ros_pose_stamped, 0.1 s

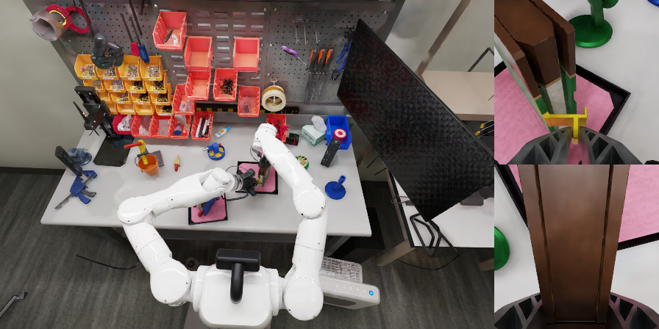R 631 -94 129, 32 -10 -94, 28 96 -1, 32. L 502 -47 84, 41 -58 -70, -82 -58 0, 5. Camera -113 -34 1198, 54 3 -84, 7 -100 1
right_pose: {position: {x: 0.6315, y: -0.0943, z: 0.1292}, orientation: {x: 0.141, y: 0.975, z: -0.028, w: 0.170}}
right_gripper: {position: 0.0320}
left_pose: {position: {x: 0.5024, y: -0.0472, z: 0.0841}, orientation: {x: 0.819, y: -0.424, z: 0.344, w: 0.178}}
left_gripper: {position: 0.0048}

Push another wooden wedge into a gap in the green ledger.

right_pose: {position: {x: 0.6309, y: -0.0927, z: 0.1286}, orientation: {x: 0.140, y: 0.975, z: -0.027, w: 0.170}}
right_gripper: {position: 0.0000}
left_pose: {position: {x: 0.5042, y: -0.0402, z: 0.0833}, orientation: {x: 0.784, y: -0.492, z: 0.321, w: 0.202}}
left_gripper: {position: 0.0000}
